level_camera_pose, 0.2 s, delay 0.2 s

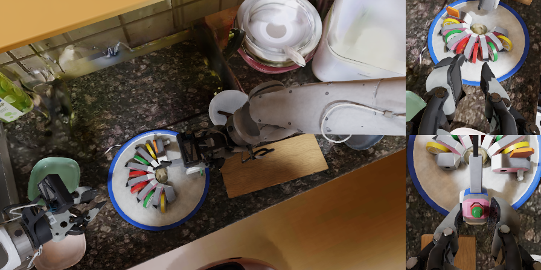R -18 725 193, -64 75 -19, -28 0 96, 32. L -230 683 86, 68 50 54, 62 -1 -78, 18. Camera 812, 0 94 33, 100 0 0
R495681298436575481472500596032 L442671272568550554562499422018

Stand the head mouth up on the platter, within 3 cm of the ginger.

R491684298437575481471500596000 L442671272568550554562500422018
